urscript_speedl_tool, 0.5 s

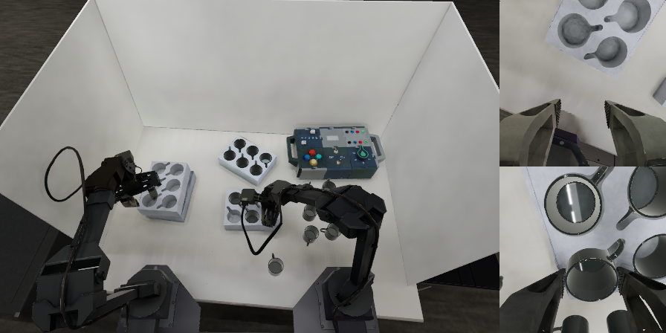R 57 956 382, -3 100 0, 24 1 97, 51. L -348 788 365, 1 100 1, 92 -1 40, 46. Camera 1030, -2 85 53, 100 2 0

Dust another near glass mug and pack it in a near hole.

speedl(in_tool([0.002, 0.003, 0.005, 0.00, -0.01, 0.01]), a=5) # right
rq_move(18) # right
speedl(in_tool([0.000, 0.000, 0.000, 0.00, 0.00, 0.00]), a=5) # left
rq_move(81) # left
